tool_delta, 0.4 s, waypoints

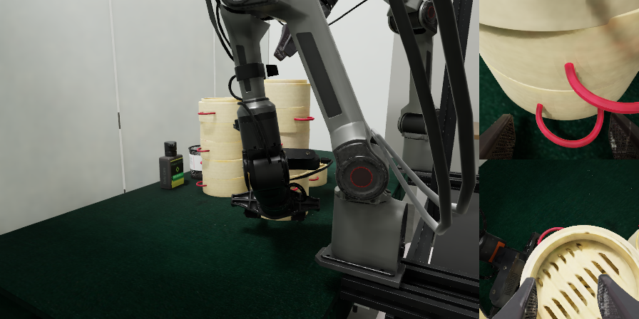R 92 -59 745, -58 78 -23, -26 10 96, 41. L 74 264 677, 12 60 79, 99 1 -16, 62. Camera 289, 0 22 98, 100 0 0

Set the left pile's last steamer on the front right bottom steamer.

R477614501484495560501 L519491445514494527501
